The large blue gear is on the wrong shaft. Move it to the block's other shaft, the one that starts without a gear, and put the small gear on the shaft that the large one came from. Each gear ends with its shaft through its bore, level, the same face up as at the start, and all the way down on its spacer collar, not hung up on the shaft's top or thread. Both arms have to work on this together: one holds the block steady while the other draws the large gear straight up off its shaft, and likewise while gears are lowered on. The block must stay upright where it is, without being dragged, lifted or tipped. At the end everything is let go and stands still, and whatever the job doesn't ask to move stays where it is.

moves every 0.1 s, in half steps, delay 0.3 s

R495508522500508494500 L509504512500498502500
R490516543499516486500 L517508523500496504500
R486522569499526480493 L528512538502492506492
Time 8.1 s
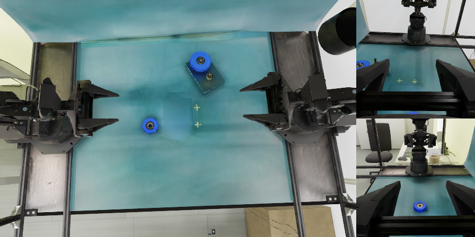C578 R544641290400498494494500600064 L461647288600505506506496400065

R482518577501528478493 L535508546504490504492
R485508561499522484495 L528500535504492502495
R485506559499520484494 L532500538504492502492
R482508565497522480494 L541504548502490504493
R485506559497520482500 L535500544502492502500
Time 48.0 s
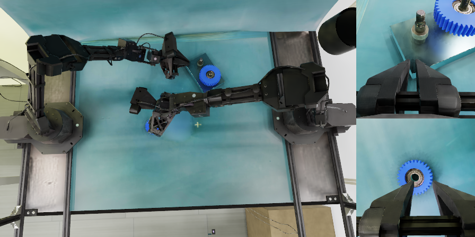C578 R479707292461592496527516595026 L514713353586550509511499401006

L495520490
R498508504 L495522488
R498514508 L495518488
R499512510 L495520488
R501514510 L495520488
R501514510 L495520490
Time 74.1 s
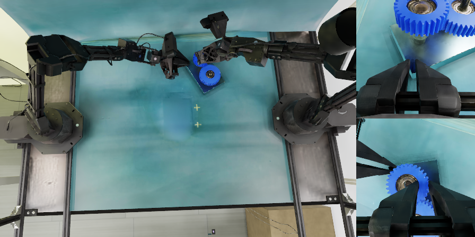C578 R529700355471589534590514540013 L514713353586550509511499401006

R500512500 L495520488
R496510496498498500490 L495520488
R498504502500500498490 L495520490
R502502508502502498490 L495520488
R500502504502500498490 L495520490
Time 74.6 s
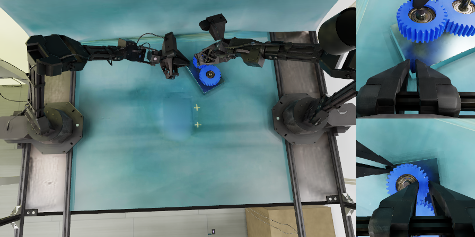C578 R529702355472590533591514540013 L514713353586550509511499401006

R494500498498498502490 L495520488
R496504498498498500490 L495518488
R498504502 L495520490
R500508502 L496518492
R498510504502500498490 L495520488
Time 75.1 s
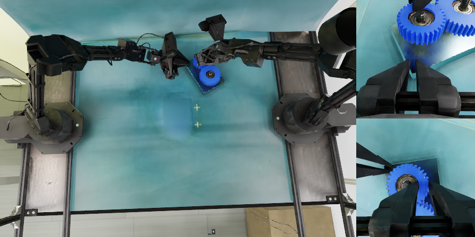C578 R529704355472590533591513540013 L514713353586550509511499401006

R500512502 L495518490
R500506502 L495520488
R500506500 L495520490
L495520488
R498504498 L495518490
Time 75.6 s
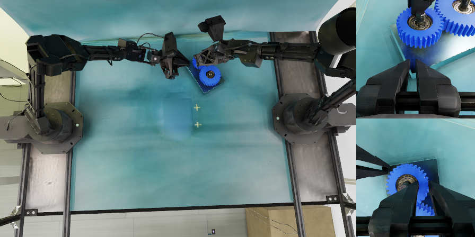C578 R529705355473590533591512540013 L514713353586550509511499401006

R500500500 L495520490
L495520490
L495518490
L495520490
R500502500500500500514 L495518488
R500502500 L495520488
R500498502 L495520490
R496500496500500500496 L497518490
R496486498502500502495 L493508490
R492474498504498506500 L492498492498502504500
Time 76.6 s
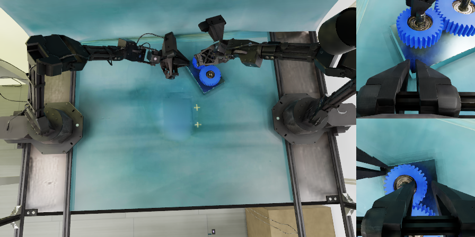C578 R530705356474591534591512539023 L514713353586550509511499401006

R494462500504500506500 L488486497
R494450500504500508500 L482474501
R494444500504500508500 L474462501
R496442500502500506500 L466452508
R500434498502498504507 L461444510502496498510
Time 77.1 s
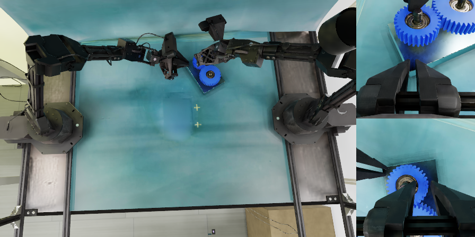C578 R530703356473590534591513539020 L512713351585553507509498400006

R502424498502500506507 L458440506502496496510
R510416493504500506519 L462440504502498496527
R515418489504500506516 L464446504500498498522
R512434491504500504518 L474460503502498498526
R506452494502500504511 L480474505502498498516
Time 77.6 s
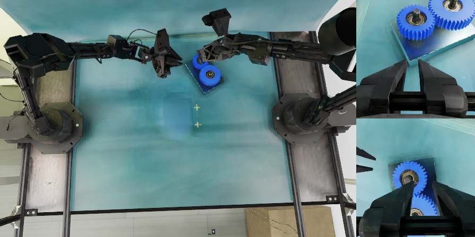C578 R532693354472590534591514539032 L505705351585553507509499400024

R500462494502498504506 L486476507500498498508
R500464496 L488478505
R500464496 L488478507
R498468500 L490482507
R494476500 L492486506
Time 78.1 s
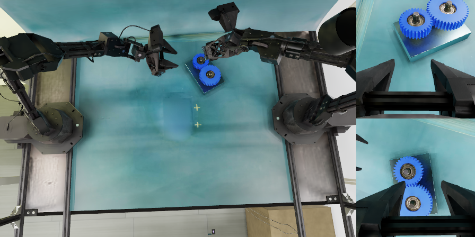C578 R535685352472590534591514539050 L501701351584553507509499400050

R494480500 L496484506
R494480500 L496486506
R492480500 L496486508
R494480502 L496486506
R494484500 L496490506
R496490500 L498494504
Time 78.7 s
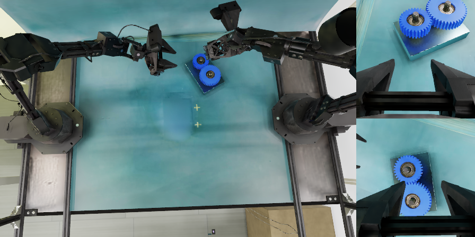C578 R535683352472589535591514539050 L500700351585553507509499400050

R498496500
hold
hold
hold
hold
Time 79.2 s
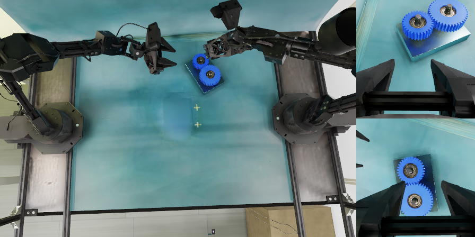C578 R534682352470589535591515539050 L500699351585552508510499400050

hold
hold
hold
hold
hold
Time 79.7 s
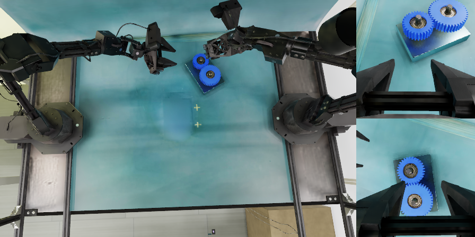C578 R534682352470589535591515539050 L500699351585552508510499401050

hold
hold
hold
hold
hold
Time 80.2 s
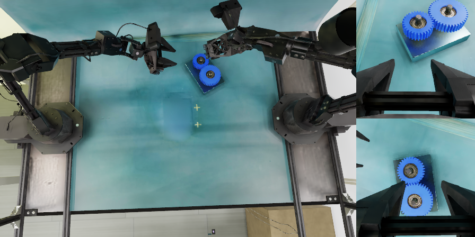C578 R534682352470589535591515539050 L500699351585552508510499401050

done
